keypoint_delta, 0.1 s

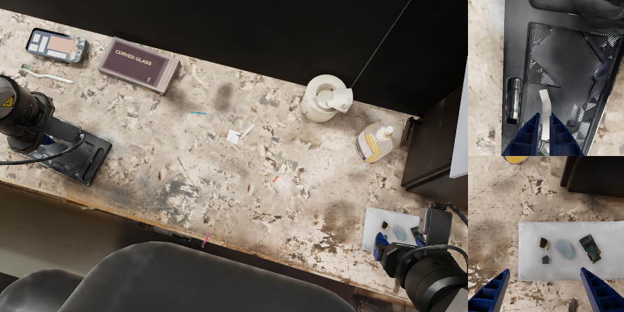R 318 803 34, 8 89 44, 98 0 -18, 69. L -403 866 265, 1 100 -1, -26 0 -96, 9. Camera 905, 0 97 25, 100 0 0

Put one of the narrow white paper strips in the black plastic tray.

R500500500496500501505500499 L499503499502500510497499492
